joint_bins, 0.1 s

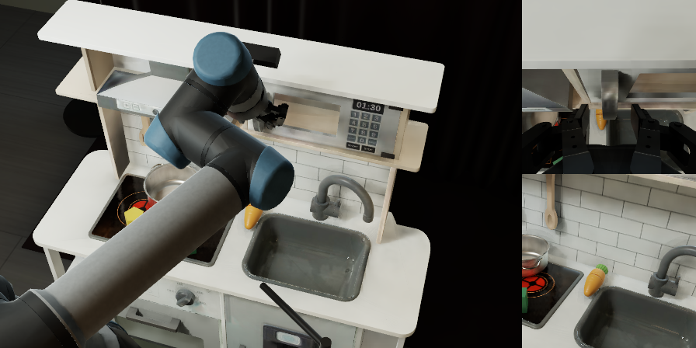R joints -206 -116 112 -117 -76 -22, 458 -10 320, 55 0 -84, 0 -100 0, 44. Camera -445 -300 1140, 67 21 -71, 30 -95 0

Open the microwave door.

128 128 128 129 128 128 13
